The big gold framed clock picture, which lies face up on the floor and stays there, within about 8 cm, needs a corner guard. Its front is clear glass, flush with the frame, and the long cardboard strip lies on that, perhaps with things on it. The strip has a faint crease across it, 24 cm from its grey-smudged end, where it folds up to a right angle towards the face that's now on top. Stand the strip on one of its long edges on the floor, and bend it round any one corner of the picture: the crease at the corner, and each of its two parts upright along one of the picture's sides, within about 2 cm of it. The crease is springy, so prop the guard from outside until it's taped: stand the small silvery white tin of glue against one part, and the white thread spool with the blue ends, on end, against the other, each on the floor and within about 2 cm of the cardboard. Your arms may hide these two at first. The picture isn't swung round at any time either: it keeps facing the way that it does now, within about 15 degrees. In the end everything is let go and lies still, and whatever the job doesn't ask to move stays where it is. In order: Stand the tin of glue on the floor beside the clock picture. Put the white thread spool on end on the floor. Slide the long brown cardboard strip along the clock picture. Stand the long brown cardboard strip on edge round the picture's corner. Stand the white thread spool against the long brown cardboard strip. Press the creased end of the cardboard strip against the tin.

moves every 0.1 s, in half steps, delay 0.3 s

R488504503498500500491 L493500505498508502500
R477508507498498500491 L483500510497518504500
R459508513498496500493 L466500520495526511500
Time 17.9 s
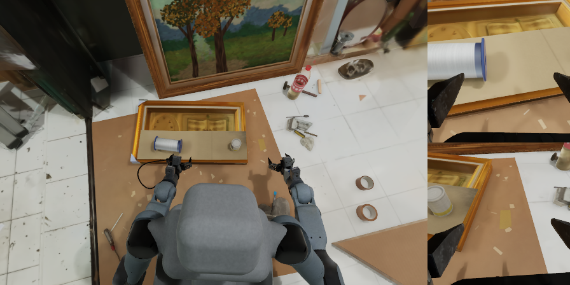C569 R585806350483555581598498522102e599743200 L449811351515558580598499482101e412754205

R453510514496496500500 L460500523493532513500
R448510516496496500500 L457500527493534513500e394460571
R448510516496496500500 L455500528492534513500e398452577
R446510517496496502500 L459502525492534513500
R448510516496496502500 L461502525493534513500
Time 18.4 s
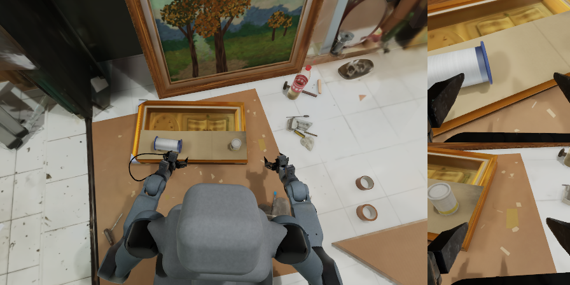C569 R578809352482558579597498524094e598745203 L445811354529563573592504461101e397749214

R450512516494496501500e506512532 L458504523493534513500
R450514516494496501500e508510533 L457504525492534513500
R450512516496494500500 L457502525492532513500e451450580
R451514514496496500500 L455502528493532513500e463456579
R451514514496496500500 L457504525493534511500
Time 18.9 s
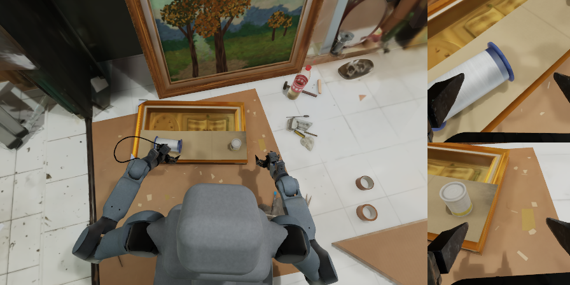C569 R566812355479562576596500526094e597750210 L436811359543571556574508433101e377738233

R449514514494496501500e500512536 L457504525491534511500
R452516518494496501500e503512540 L455502528492532513500
R452516518496494498500 L455500530493532513500
R456518517496496498500 L457502529493532511500
R454518518494496501500 L459506529493532511500
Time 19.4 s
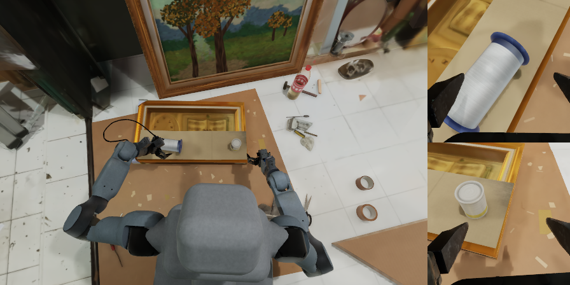C569 R554816359476565572596502529094e596754217 L427811364550579535547509412101e371730252

R456520519494496501500e499510544 L463510529493532511500
R458518521e506506546 L465510528493530511500
R473514513 L478506521495516507500
R477512511496498500500 L482506518497514504500
R477514513 L481512512495520507500e517484554
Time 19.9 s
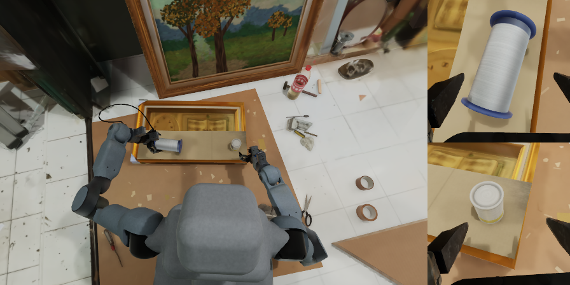C569 R543820363474568569595503532094e594757227 L418813370550586514516506402101e375729271

R475510513498498500500e508498533 L484510516495518507500e515478555
R483510508e520492530 L483508510497512504500
R489508507498496498500 L487508508497510504500
R489508507 L489510505497510504500
R489508507 L493506509498510502500
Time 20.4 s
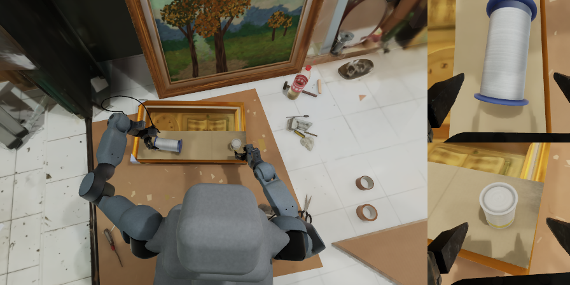C569 R537823366473569567594504533094e594758233 L413814373547588503500503400101e379727284

R485508506e511494523 L489508507497508504500e508478531
R485510506498498500500e518490528 L489508507497508504500e508474533
R495506505 L488506503498508504500
R498502504 L494504501
hold
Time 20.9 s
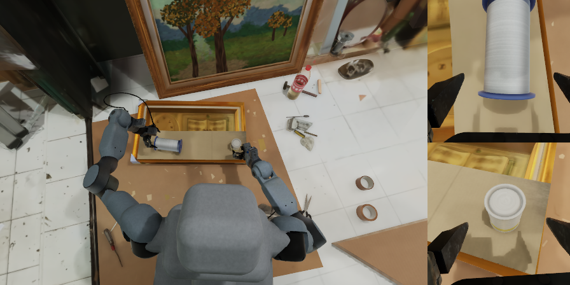C569 R534825368473570566594505534094e595758238 L411816375544590497491501400101e383725291

hold
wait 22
R497512508 L506516499
R494524519 L514532498
R487530526 L521544493
R485528526e497500539 L519544492
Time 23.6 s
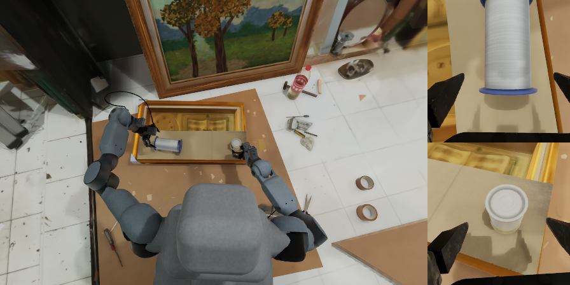C569 R534826369473571565594504535094e596757241 L410817375543590495488500401101e384723293

R489526522e503496538 L515538492e509502509
R496518517 L509528495e505494509
R497516512 L503522496
R491512511 L506518499
R489510509 L508516499
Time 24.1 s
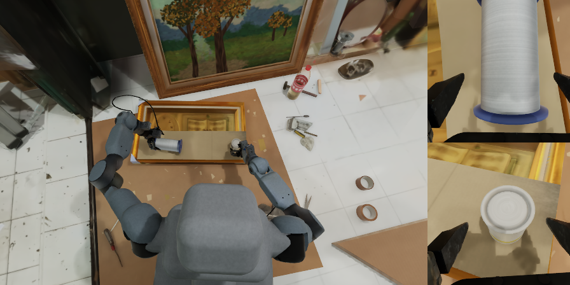C569 R532832374472571565594504535094e595758247 L415826375543590495488500401101e387726295

R491510509e507494521 L506516497
R491508511e509492523 L504516498
R497508510 L506516497
R497508508 L505516495
R495506505500500502460 L503510496498500500460e501494506
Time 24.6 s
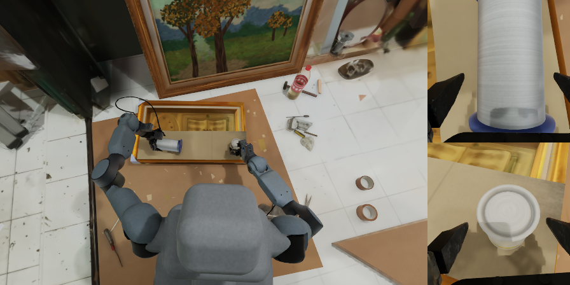C569 R530835377472571565594504535094e594758251 L417830374543590495488500401101e388726296

R492502501500500502460 L500504498498500500460e499490506
R494498501500500500460 L496500502500500502460
R494498501500500500460 L500500502502500500460
R494498501500500502460 L500500500500500500460
R494498501500500502460 L500500500500500500460
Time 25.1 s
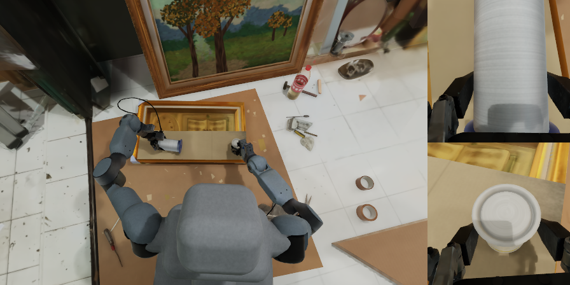C569 R531837378473571565594504535064e594757253 L418833374543590494488499401074e389726297

R494498501500500500460
hold
Re507496505
Re507496505
hold
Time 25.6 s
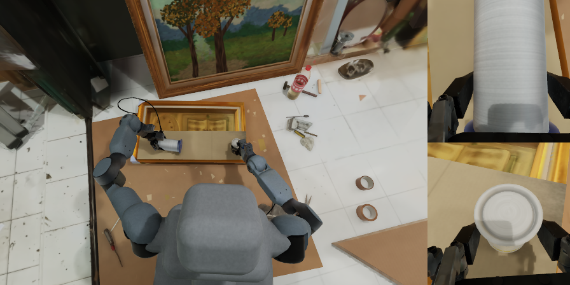C569 R530837378473571565594504535062e594757253 L418833374543590494488500401074e389726297

hold
hold
R513480488500496500490 L505490495506506501490
R523460475500494500490 L511478491515512504490
R537462459502494500490 L520470485517518504490
R540474449502492500490 L530468482519522504490
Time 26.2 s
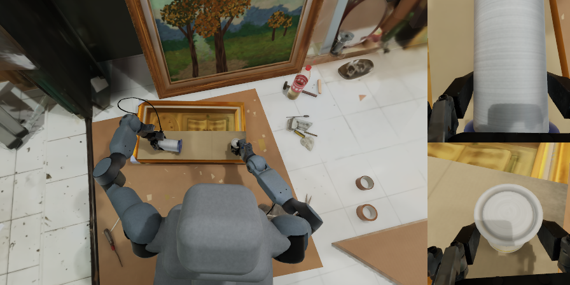C569 R530836377472571565593504535062e596756253 L418833374542590495488500401074e388726296

R542488445500492498490e561452470 L528472484519520504490
R542492447500494500490e557450473 L526474483517520504490
R541498443500492500490 L528476482517520504490
R543506436498492498490 L530478482517518504490
R529504460 L520486485510512503490
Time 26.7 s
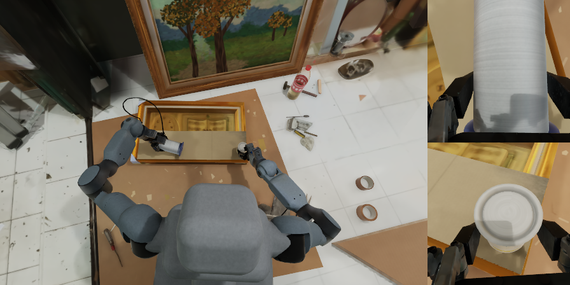C569 R540829367469571564591503541062e609747246 L421827371538593503473515405074e378721287

R530502462500496500490 L520486485510512501490
R537500453500494502490 L522486485515516504490
R553510439498494498490 L526484479517518504490
R530506462 L524488485510512501490
R528510462500496500490 L520492483510512503490
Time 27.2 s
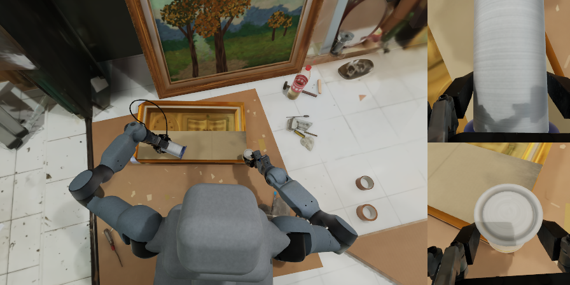C569 R549829355465571562588503547062e618738239 L425823367535593510460525412074e373718281

R535512455500494500490 L524490485517516504490
R554524443498494496490 L531490476517520504490
R550530444500494498490 L535492474517520504490
R548536444500494498490 L533492474517518504490
R549540442498494498490 L533494474517518504490
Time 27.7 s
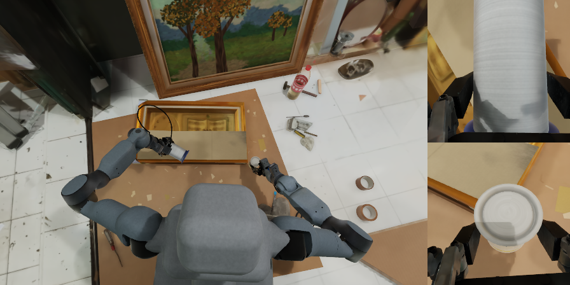C569 R558831344463571560586502551062e624728234 L430821363533593518448534422074e369715276

R532526464 L522496483510512503490
R532530466498496498490 L522496483510510503490
R533536460500494498490 L522494485515514504490
R550552446498494496490 L531494474515518504490
R534536462 L524496481510512501490
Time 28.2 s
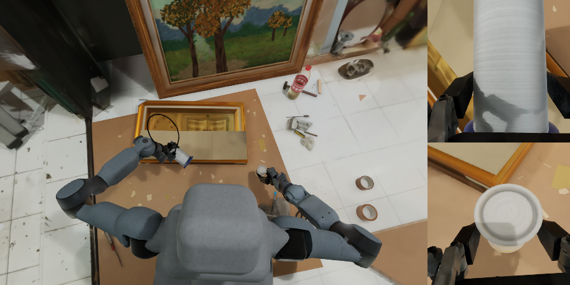C569 R567838333460571558583501556062e627722231 L437820358533591526436541435074e366713271

R534534466498498498490 L526496481512514503490
R535536459500494498490 L528496479519518506490
R537542455 L531496474514516502490
R519526474e495508489 L537500469517520504490
R505510491 L539498471525524507490
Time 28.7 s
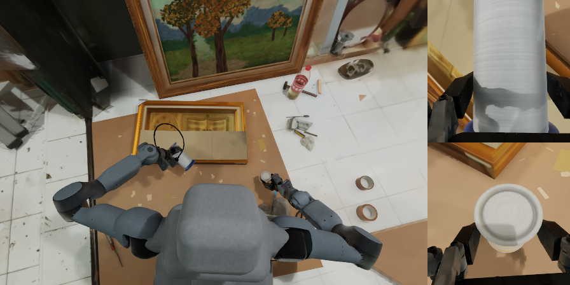C569 R575845325458571556580500560062e628721229 L442819355533588534426546450074e365711268

L548500460525526507490
L547502456523528505490
L548502460525528505490
L544504460525526507490
L547508458523526507490
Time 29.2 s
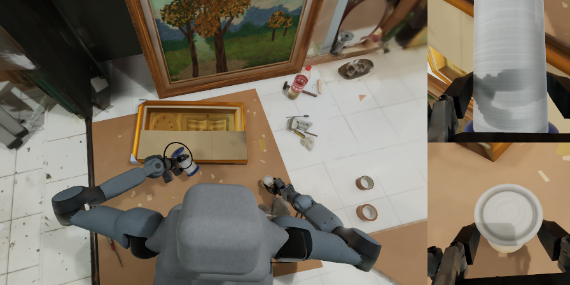C569 R579850320458572555579500561062e627722228 L451819347536582544416549477074e364711265

L550508460525526505490
L548508462525526505490
L546510460523526507490
L548510462525526507490
L546512462525526505490
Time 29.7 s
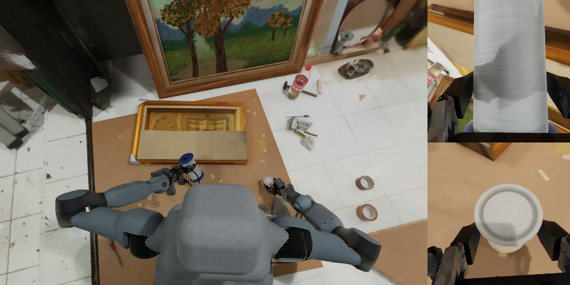C569 R579850320458572555579500561062e627722228 L462820339542573554411544510074e364713264

L540518463523526507490
L536522467525524507490e513534492
L539522469525524507490e515536492
L535528470525524507490
L533528474525526507490
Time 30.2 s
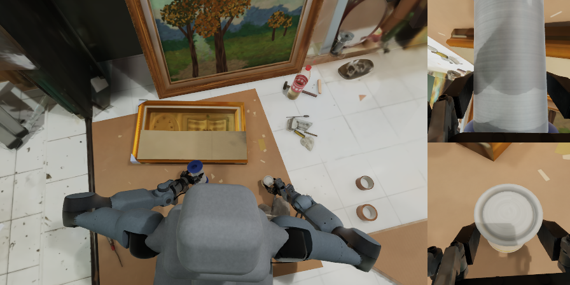C569 R579850320458572555579500561062e627722228 L473823329552563558415532541074e367719263

L531534472525526509490
L527534477525524507490
L524532479521520506490
L514526486515514506490
L509522493510508503490
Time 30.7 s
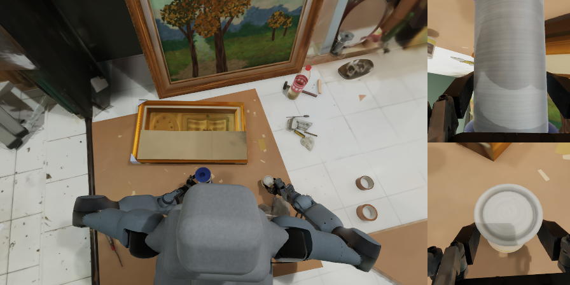C569 R579850320458572555579500561062e627722228 L483829322562552558427513567074e371727263

L508518497508506501490
L506518497506506503490
L506514499506504501490
L506512501506504501490
L504508502
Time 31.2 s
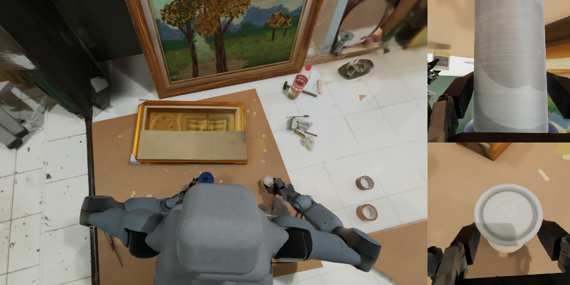C569 R579850320458572555579500561062e627722228 L486835318567549556434503575074e375733264

L502508504
L502510504
L502508504
L502502502
hold
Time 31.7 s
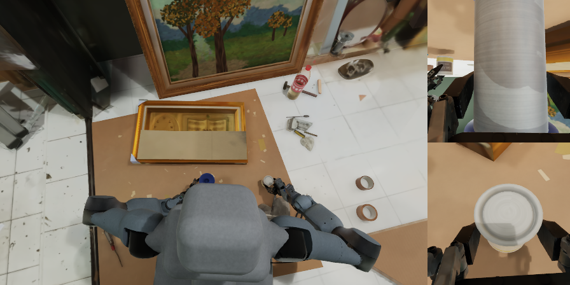C569 R579850320458572555579500561062e627722228 L487838317568548556436500577074e376735264

hold
hold
L500502502500500500523
L500502502500500500523
L500502502500500500520
L498500502500500500507
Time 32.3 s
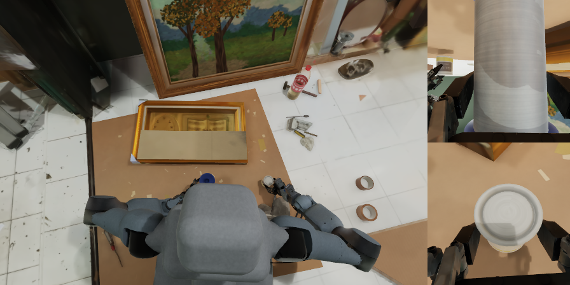C569 R579850320458572555579500561062e627722228 L488839317568547556436500577075e377735264

hold
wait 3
L485476490
L471454477
L466426466
L469410457
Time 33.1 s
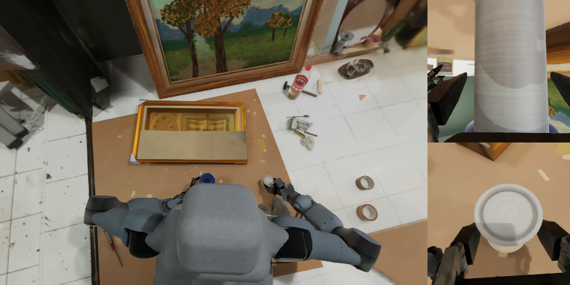C569 R579850320458572555579500561062e627722228 L487838317568547556436500577096e376734264

L497412492492490501500
L527422527485480506500
L541428555486480504460
L528446567488482503460
L517468554492488503460
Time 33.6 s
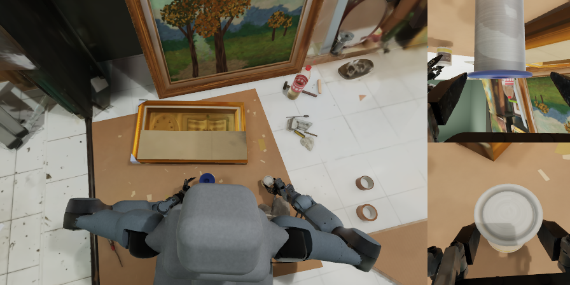C569 R579850320458572555579500561062e627722228 L479822314562553558432501573096e367721261

L509482555494488503460
L494500563491484505460
L493498571491486505464
L485504574491486505479e514518512
L481508575493486505492e516522512
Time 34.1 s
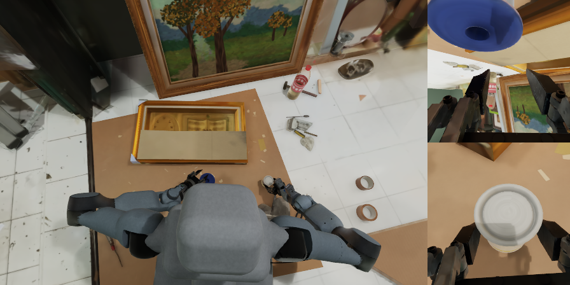C569 R579850320458572555579500561062e627722228 L483815328551562560421505561036e369722265

L481512573493484505500
L484510552495490505500
L486508554495490505500
L481514561491488505500
L481512575491486505500
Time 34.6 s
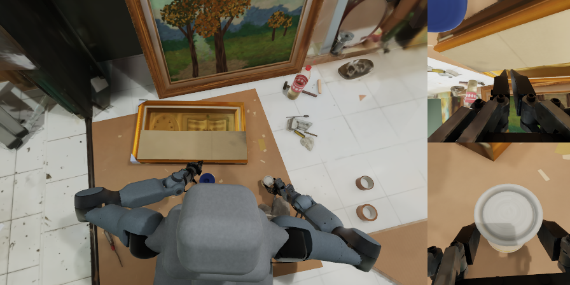C569 R579850320458572555579500561062e627722228 L479817345540569560414506550006e372727269

L481508557495488505500
L483508556495490505500
L481516561491488507500
L477512577493484507500
L484508554495488505500
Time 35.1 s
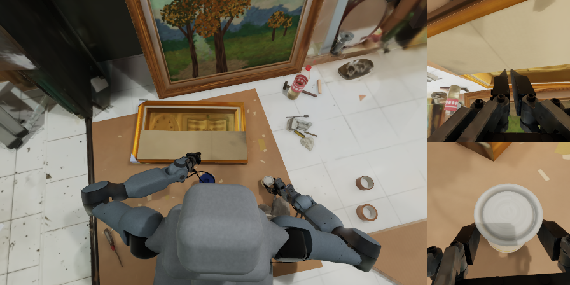C569 R579850320458572555579500561062e627722228 L474821358531576557409506541006e377730275

L482510553495490505500
L481514561491488505500
L475514576491484507500
L481508557495488505500
L482510553493490505500
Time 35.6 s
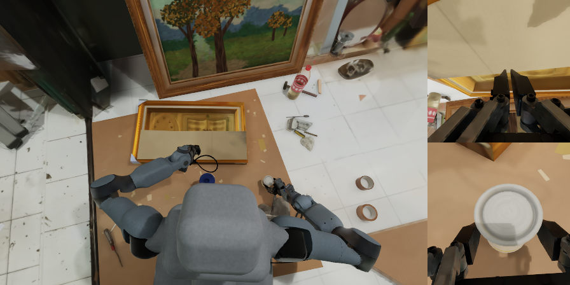C569 R579850320458572555579500561062e627722228 L470824372522582554405505531006e384734283

L477518559491488507500
L477514575491484507500
L480512553493488505500e532490545
L484518552495488505500e536486548
L482532555491488507500
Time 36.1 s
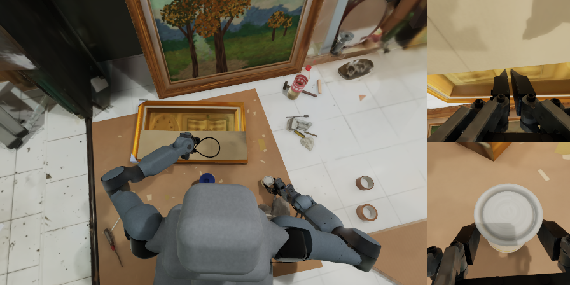C569 R579850320458572555579500561062e627722228 L466828387512587549402502520006e393736292

L486534554491486507500
L483524544493488507500
L486524532495492505500e539486536
L491522527494492503500e534482534
L491522523495494505500
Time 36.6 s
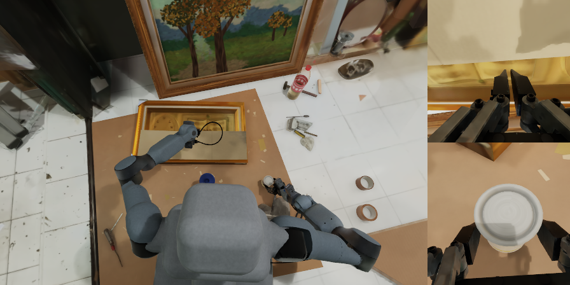C569 R579850320458572555579500561062e627722228 L463834400503590543400499509006e405735303

L494518519497496504500
L493516513
L495514511498496502500
L497512508e521486520
L499510508496498502500e521482522
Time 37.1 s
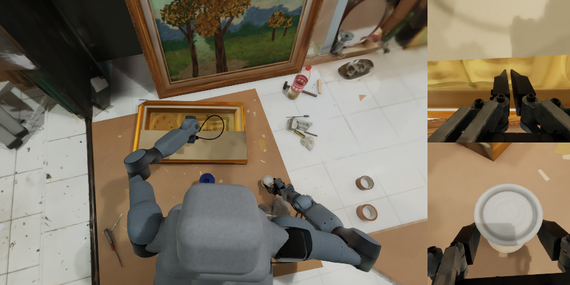C569 R579850320458572555579500561062e627722228 L462839406499592539400497503006e414733310

L493508513497498504500
L497508508
L496506502
L498504498
L502502498
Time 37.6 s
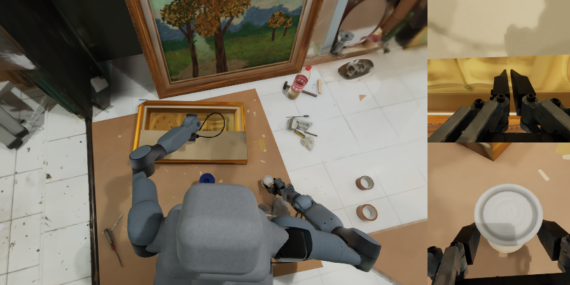C569 R579850320458572555579500561062e627722228 L461841409497593537400496500006e418732313

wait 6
L500502500
L500504500
L500508500
L498510500
L498510500
L496510500e505490509
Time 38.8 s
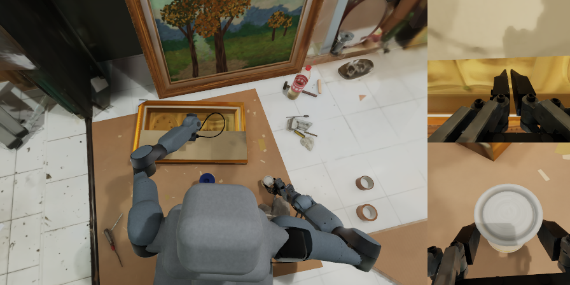C569 R579850320458572555579500561062e627722228 L461842409497593537400496501006e419732313

L498510500e505488509
L500500500
L500500500
hold
hold
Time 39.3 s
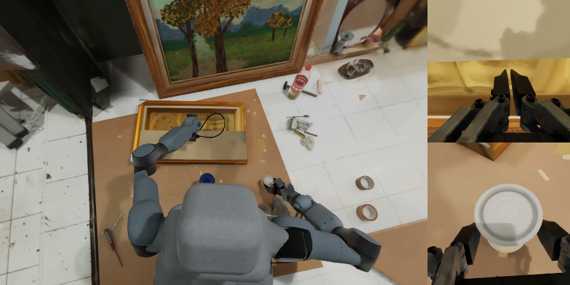C569 R579850320458572555579500561062e627722228 L462843409497593537400496500005e421731314

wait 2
L500502498
L500504496
L499506488
L498508480
L498508470
L499508462
L501508458e467494490
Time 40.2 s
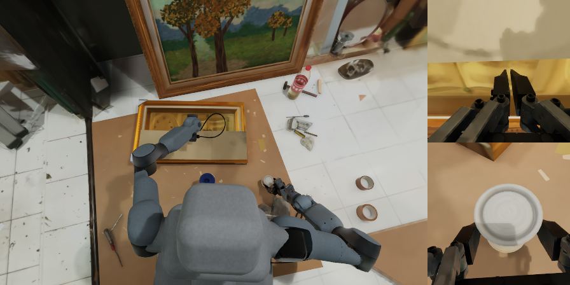C569 R579850320458572555579500561062e627722228 L462843409496593538400496500005e420730314

L503508457e469492492
L499508456
L499510458
L501512458
L501512458
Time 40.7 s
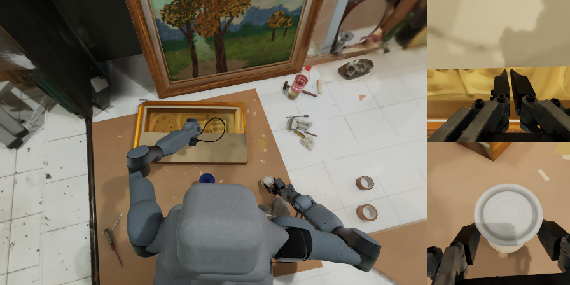C569 R579850320458572555579500561062e627722228 L461843402496592538400496500005e414730312

L500514468
L500514470
L498514466
L498514464
L498512468
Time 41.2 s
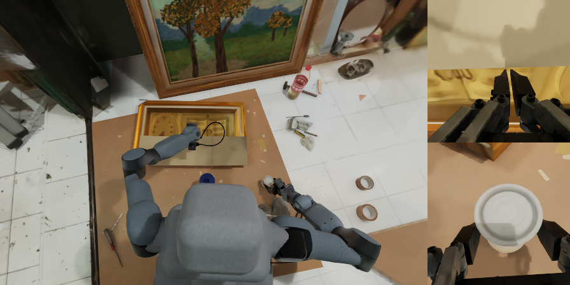C569 R579850320458572555579500561062e627722228 L461843396496592539400496500005e409730310

L498514470
L498514470
L498512468
L496514470
L497514476
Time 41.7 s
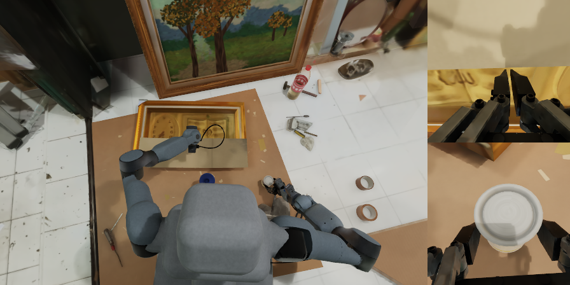C569 R579850320458572555579500561062e627722228 L462843393497592539400496500005e407731308

L498512480
L496512482
L496512482
L500500500500500500500
hold
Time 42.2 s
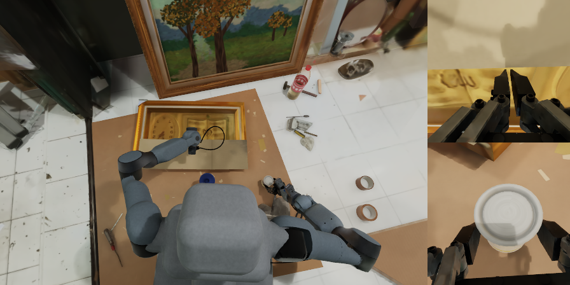C569 R579850320458572555579500561062e627722228 L462843390497592539400496500005e406731307

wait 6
L501488494501498492515
L501476488502496482515
L500464480505492471540
L503458473508492465540
L504464463508492463537
L501470456506492463519
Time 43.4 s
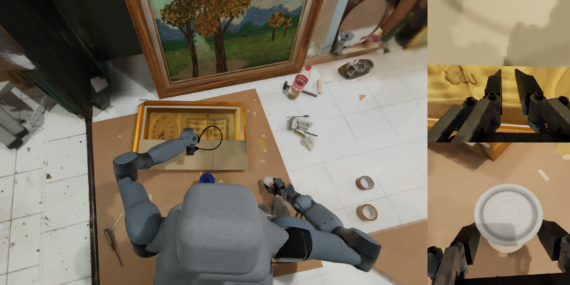C569 R579850320458572555579500561062e627722228 L461841388504592539400505498022e400729304

L498480450506492463508
L494486446508492463500
L491492441506492465500
L491494439506490465500
L491492443506490465500
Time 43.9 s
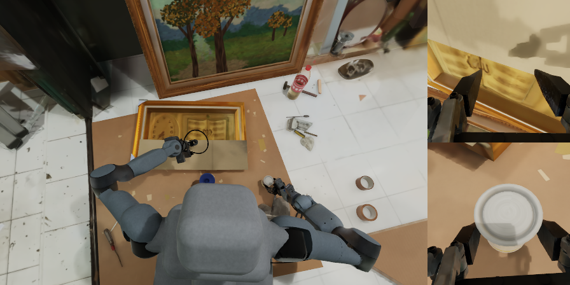C569 R579850320458572555579500561062e627722228 L461834379531583546408538492063e382726289

L489494439504492465500
L487492443506492465500
L487494443506490465500
L485498441506490465500
L481500442506490467500
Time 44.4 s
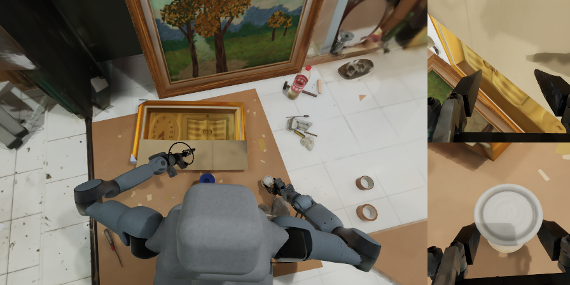C569 R579850320458572555579500561062e627722228 L460832364552567553427567488063e372723274

L477500444504490467500
L479500444504490467500
L479504446506490467500
L486508447506492467500e516538464
L488510467502494482500
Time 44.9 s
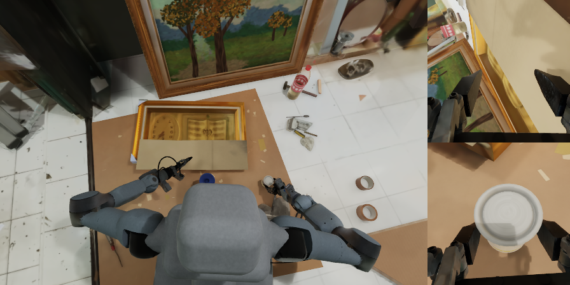C569 R579850320458572555579500561062e627722228 L458829349566543561454588488063e370725263

L487512477502494486500
L494504481506494479500
L493514473502494482500
L492512481501496488500
L493508489503496490500
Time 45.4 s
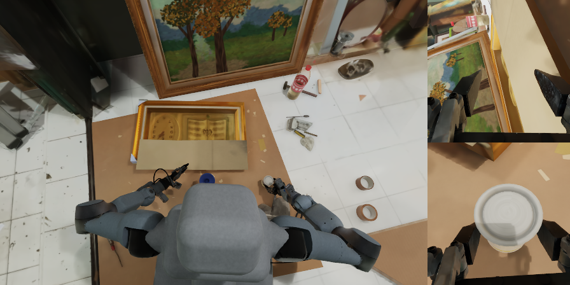C569 R579850320458572555579500561062e627722228 L455830339571524567477597490063e372731257

L495508491503496492500
L497510488501498492500
L497508490501498492500
L497508492501496492500
L497508490501496492500
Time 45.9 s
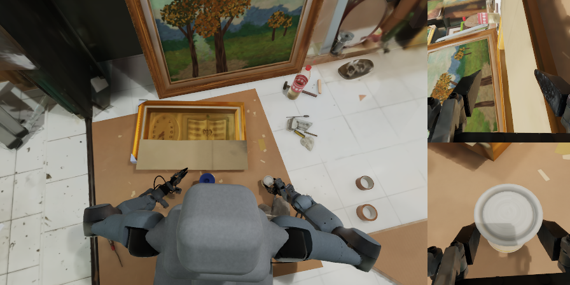C569 R579850320458572555579500561062e627722228 L455832334571514569489599490063e377738255

L498504496
L496502500
L497498504
L498498504
L498496504
